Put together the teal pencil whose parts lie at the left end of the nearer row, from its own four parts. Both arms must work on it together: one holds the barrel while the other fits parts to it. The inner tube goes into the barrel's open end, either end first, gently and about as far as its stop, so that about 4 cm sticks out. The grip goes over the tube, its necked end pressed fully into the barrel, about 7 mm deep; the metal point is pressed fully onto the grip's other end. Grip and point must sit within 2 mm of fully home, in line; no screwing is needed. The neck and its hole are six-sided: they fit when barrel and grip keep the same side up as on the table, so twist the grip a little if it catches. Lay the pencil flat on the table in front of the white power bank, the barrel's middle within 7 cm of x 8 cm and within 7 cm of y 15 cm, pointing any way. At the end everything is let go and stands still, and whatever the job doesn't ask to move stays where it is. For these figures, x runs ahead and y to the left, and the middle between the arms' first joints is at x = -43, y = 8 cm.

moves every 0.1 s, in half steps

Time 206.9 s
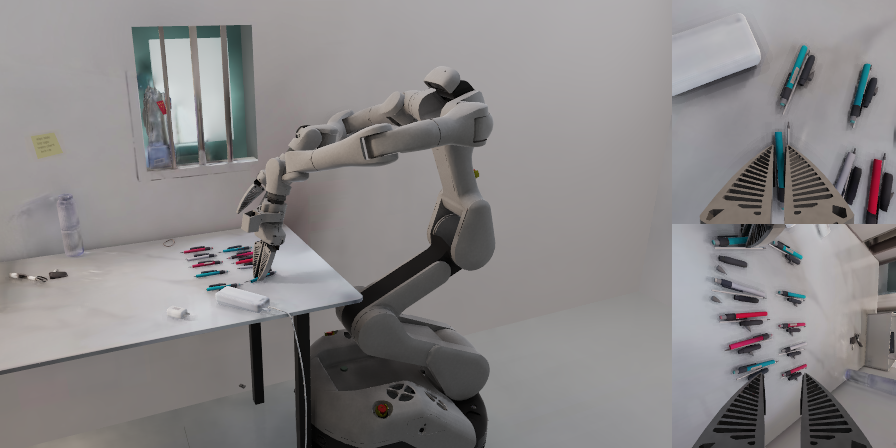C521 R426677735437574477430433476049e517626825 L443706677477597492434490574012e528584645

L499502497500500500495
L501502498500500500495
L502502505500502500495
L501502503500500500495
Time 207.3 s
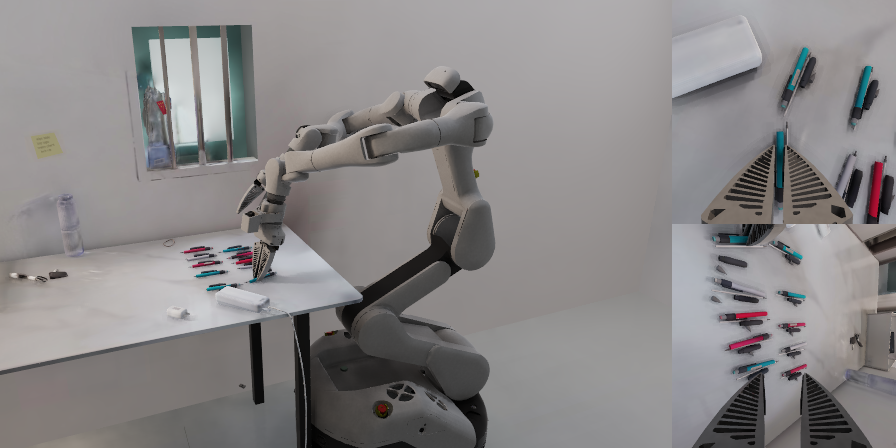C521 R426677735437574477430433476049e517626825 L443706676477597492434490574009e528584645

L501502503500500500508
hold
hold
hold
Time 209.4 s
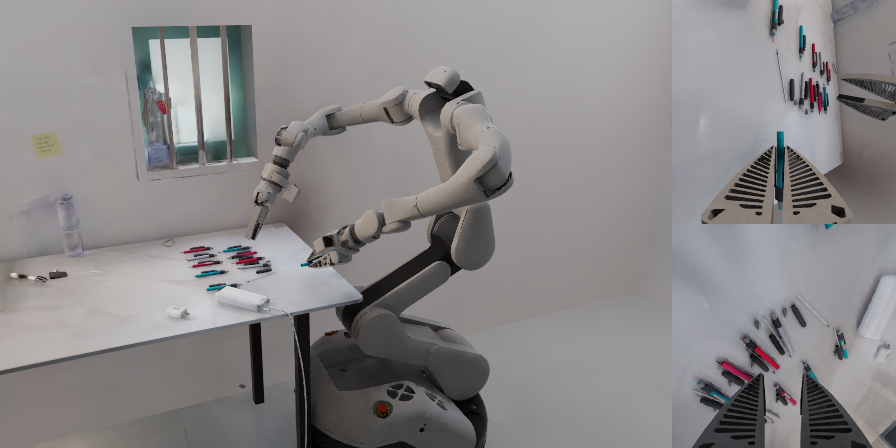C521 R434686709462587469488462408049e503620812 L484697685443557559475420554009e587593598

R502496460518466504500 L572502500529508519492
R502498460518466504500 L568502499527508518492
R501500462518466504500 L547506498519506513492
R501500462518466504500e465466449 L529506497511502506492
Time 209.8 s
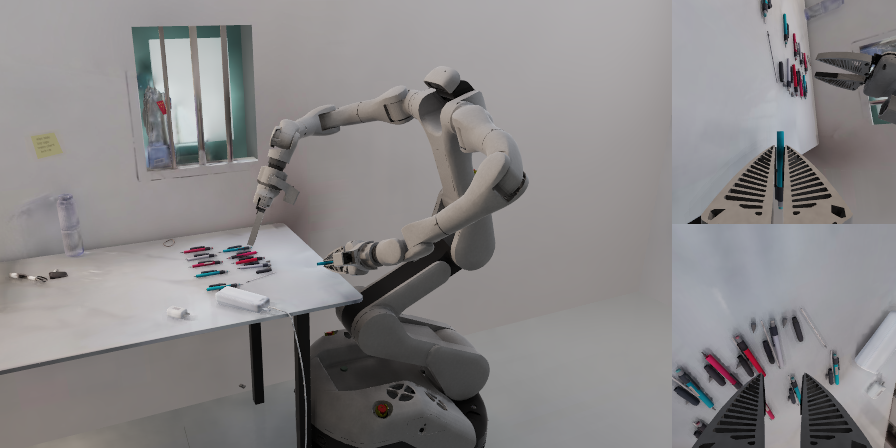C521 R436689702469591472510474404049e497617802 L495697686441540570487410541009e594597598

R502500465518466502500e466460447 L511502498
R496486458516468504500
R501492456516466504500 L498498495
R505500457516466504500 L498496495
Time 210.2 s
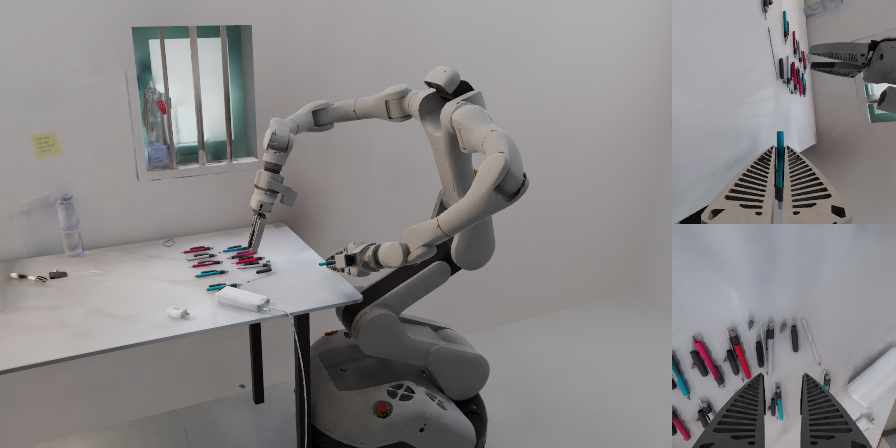C521 R437690696475594476532485407049e491612790 L497698686441539570488409540009e594597598

R502504458516466504500e479462429 L498496495
R503506456516466502500e481460421 L499496497
R496504452514470503500 L498498499
R499512455512474502500
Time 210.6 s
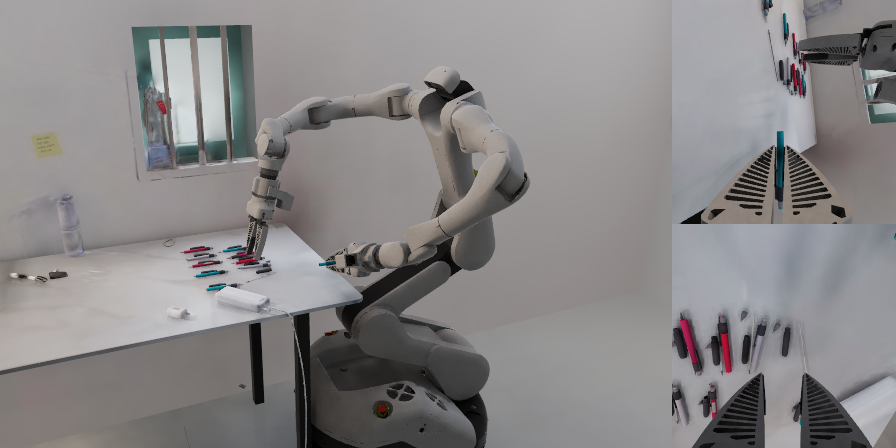C521 R439694688479596481552494415049e489607775 L497697686440539570488409540009e594597598

R502516465511480500500
R499514472507486498500
R498512476506490500500
R498510482506492502500
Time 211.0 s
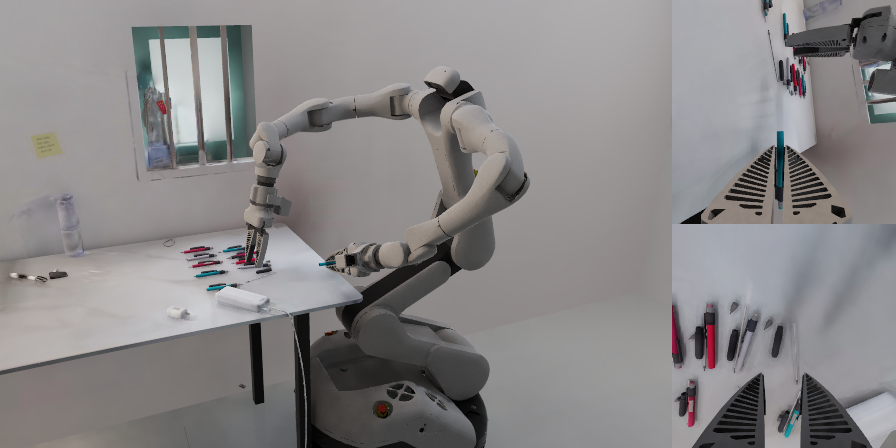C521 R439697683483597484559497419049e490607763 L497697686440539570488409540009e594597598

R498506482504492501500 Le487494500
R498506489502494501500 Le487492500
R497504490504494501500 L484486498
R496504492504496501500
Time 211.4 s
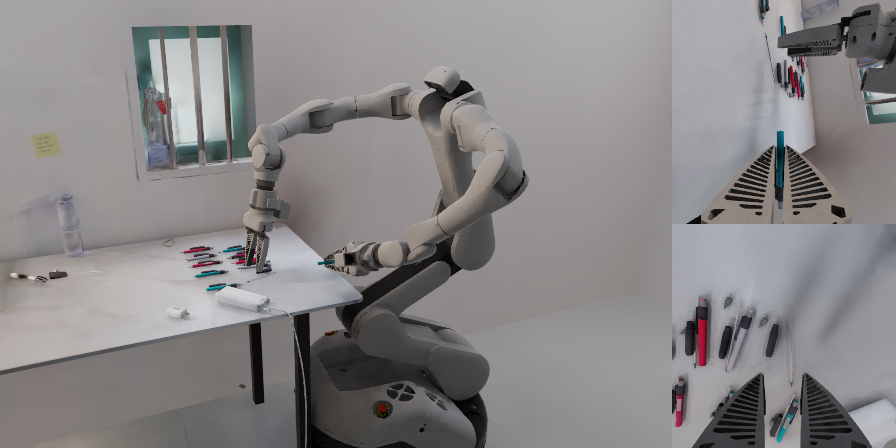C521 R440699681484598485562498422049e491606758 L496696685440539570489409540009e593596598

R495502490504496501500 L507508505
R494504492504494501500 L505506504
R496500494
R495496496e498488499
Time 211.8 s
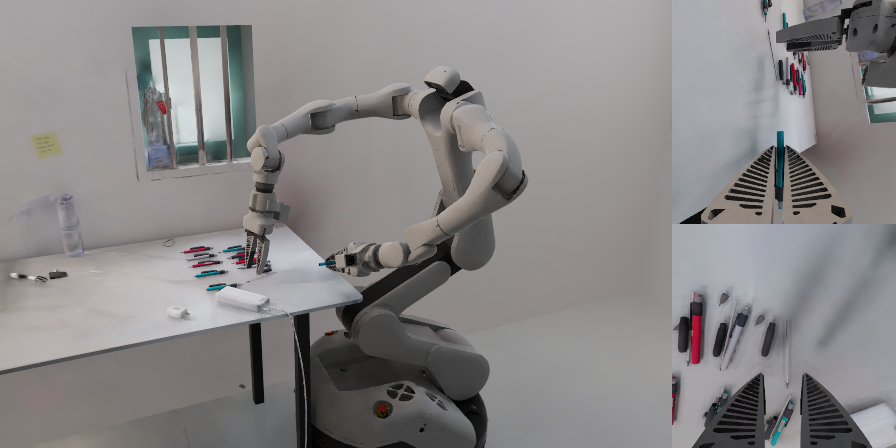C521 R440701680485598486564499423049e492606753 L496697686440539570488409540009e593596598

R494494500e496488505
R492488493
R493492495
R492494497
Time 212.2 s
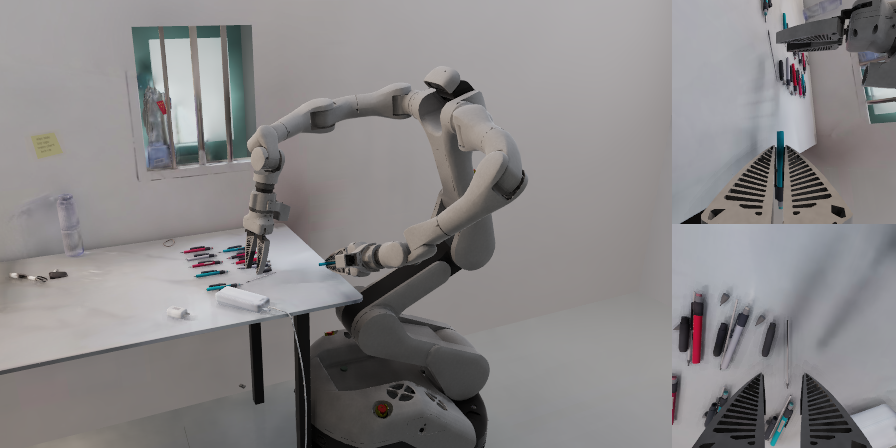C521 R440700679485598486564499424049e492605754 L496697686440539570488409540009e593596598

R494496500
R496498501
hold
R497500503
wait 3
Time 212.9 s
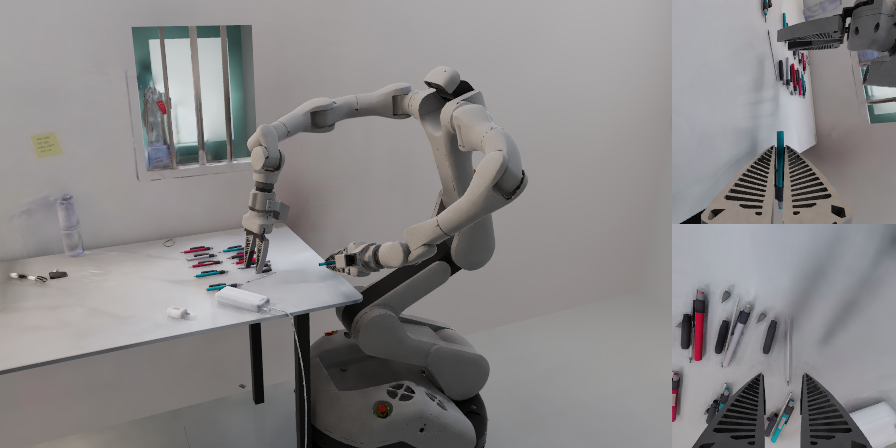C521 R439700679484598486564500424049e492605753 L496697686440539570488409540009e593596598

R503508499500500500460
R506514496500500500460
R511518493501500498478
R515522493
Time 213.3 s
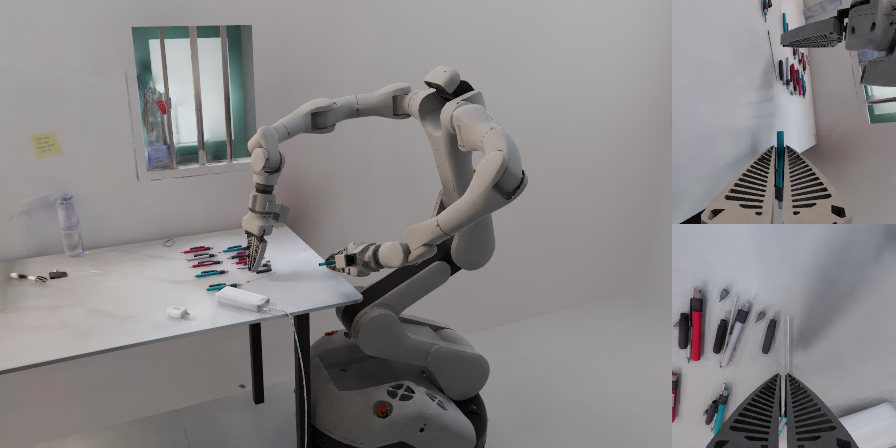C521 R439701679483598487564500423006e492605753 L496697686440539570488409540009e593596598

R512520496
R510520497
R507518498
R510518497
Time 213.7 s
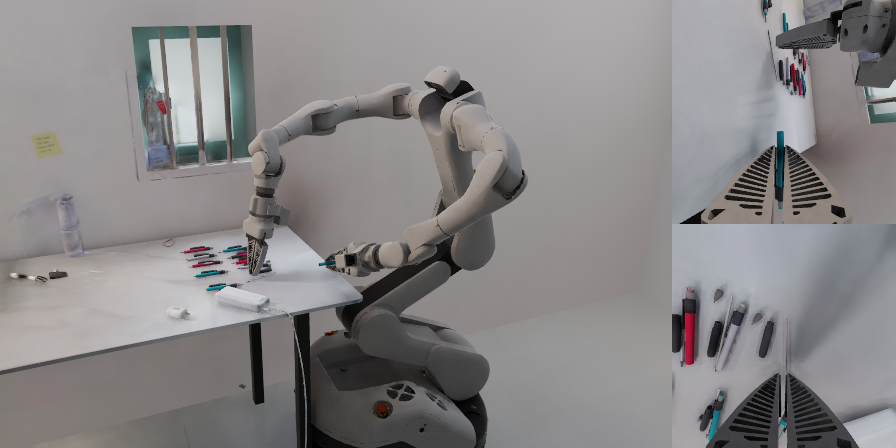C521 R440704678484598487564500423006e493606752 L496697686440539570488409540009e593596598

R507518498
R507518498
R507514498e500496500
R509512499e498494499
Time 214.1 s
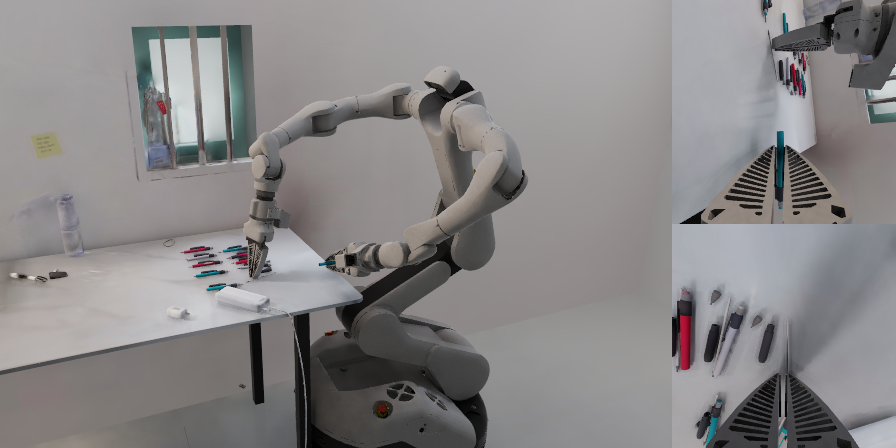C521 R440706679484598487564501423006e493607752 L496697686440539570488409540009e593596598

R500500500500500500500
R500500500
R503492499
R505492498
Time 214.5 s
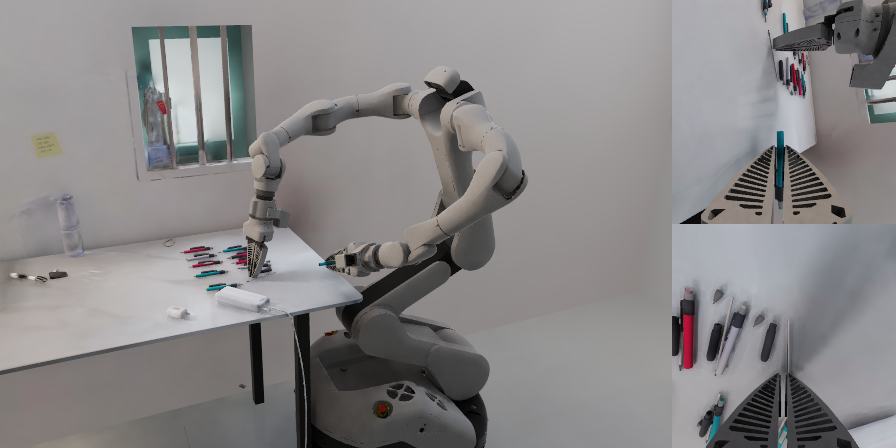C521 R439706679483598487564501423006e493606752 L496697686440539570488409540009e593596598

R504494499
R505498498
R505498498
R505500498
R506502496
R505500498
R505500498
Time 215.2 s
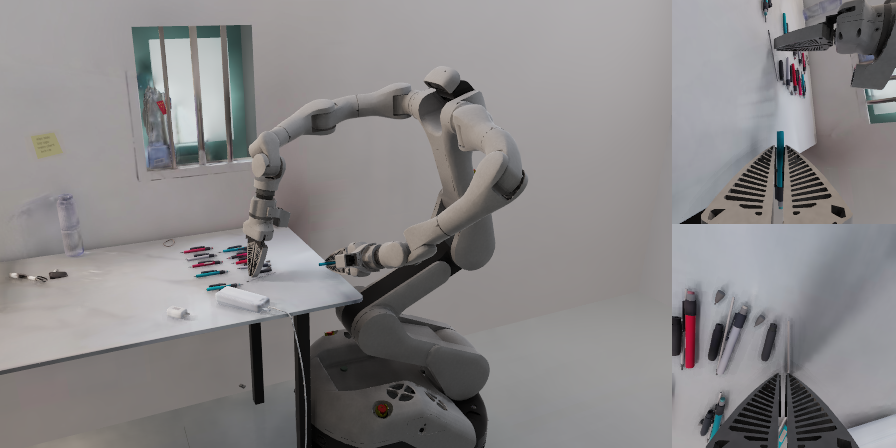C521 R439705679483598487564501423006e493606753 L496697686440539570488409540009e593596598

R505502498
hold
hold
hold
hold
hold
hold
hold
hold
R500504500
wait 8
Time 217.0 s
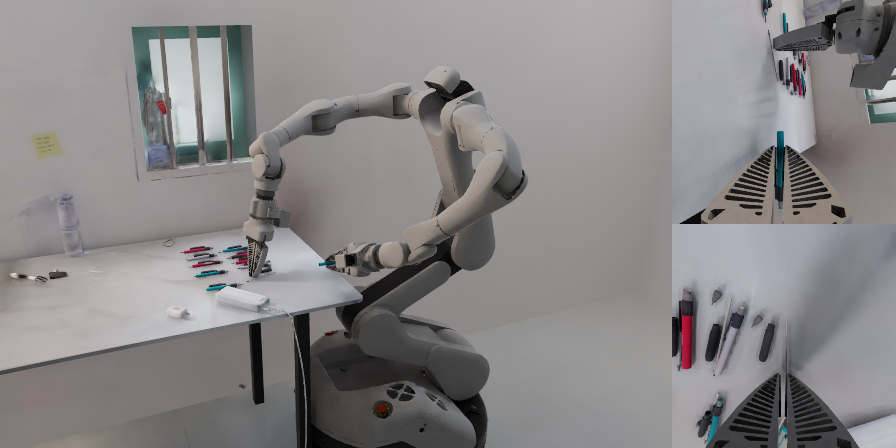C521 R440706679484598487564501423006e493606752 L496697686440539570488409540009e593596598

R499502502
hold
hold
hold
hold
R500502500
hold
hold
hold
hold
hold
R500502500
hold
hold
hold
hold
hold
R500502500
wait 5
R500502500500500500495
R500502500500500500495
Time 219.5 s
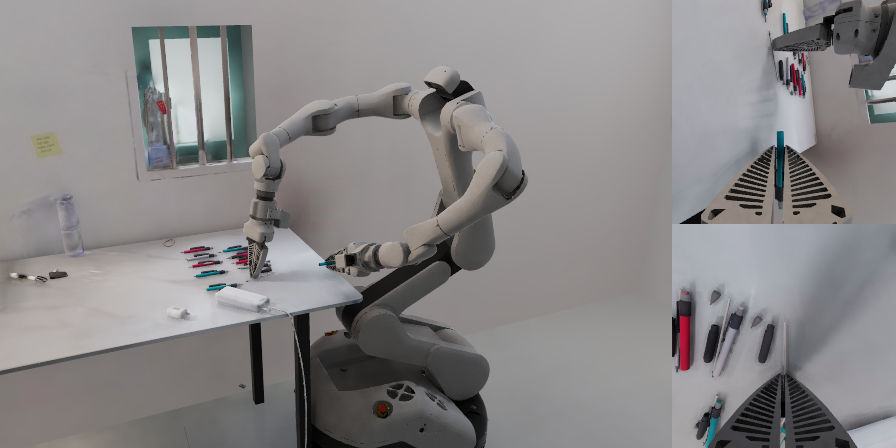C521 R440706679484598487564500423001e493606752 L496697686440539570488409540009e593596598

hold
hold
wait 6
R500500500500500500510
R500500500500500500510
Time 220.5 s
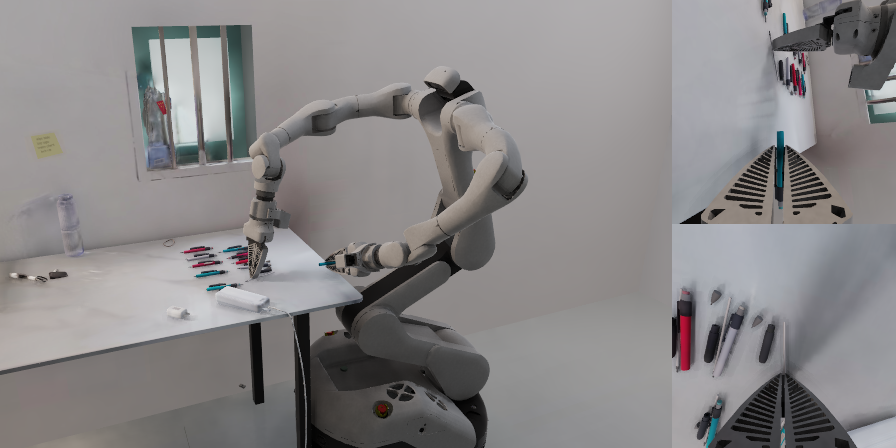C521 R439706679483598487564501423003e493606752 L496697686440539570488409540009e593596598

R500502500500500500509
R500500500
hold
hold
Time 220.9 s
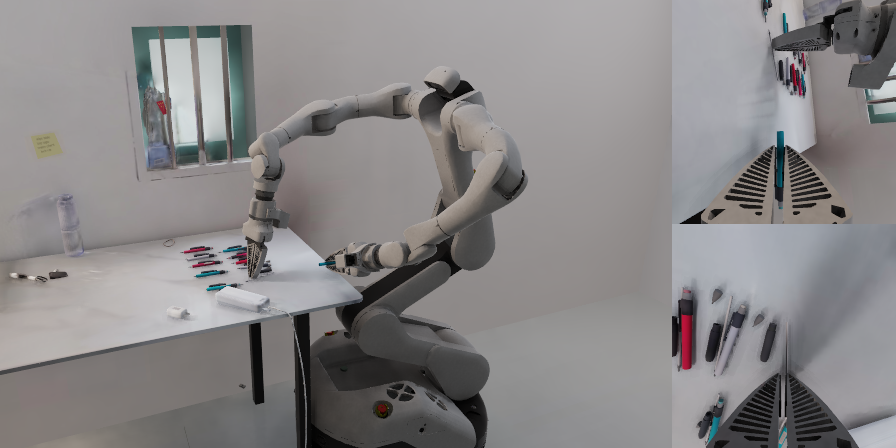C521 R439706679483598487564500423006e493606752 L496697686440539570488409540009e593596598

R501496503
R501494503
R501494503
R501492503
R502490501
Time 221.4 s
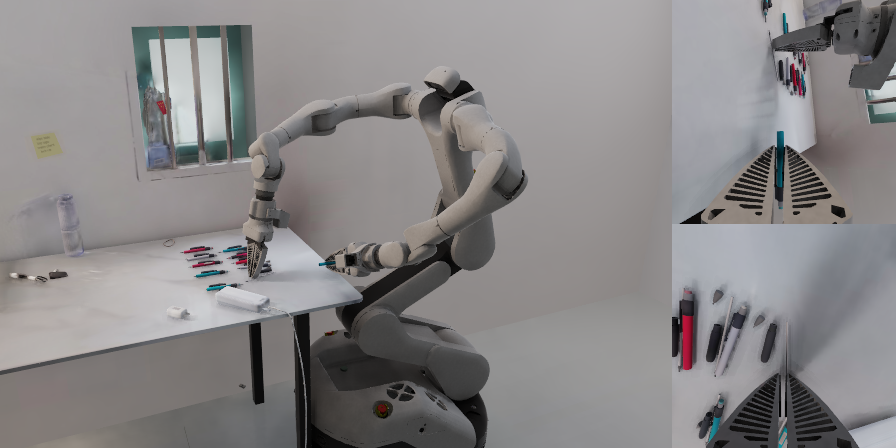C521 R439706680484598487564501423006e493606753 L496697686440539570488409540009e593596598

R500490500
R501490498
R499492497
R499492497
R499492497
R499492497
